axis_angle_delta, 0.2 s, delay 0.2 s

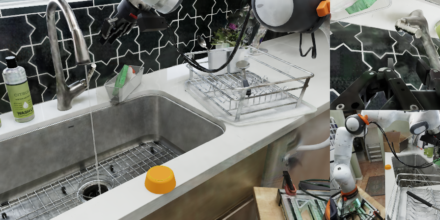R 650 -469 460, 64 -14 -75, 39 90 17, 40. Camera 353 520 733, 9 -88 -46, -99 -11 0

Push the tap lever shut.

position: -0.8 0.1 -0.4; rotation: 0.19 0.98 -0.01 1.4; gripper: 4.0
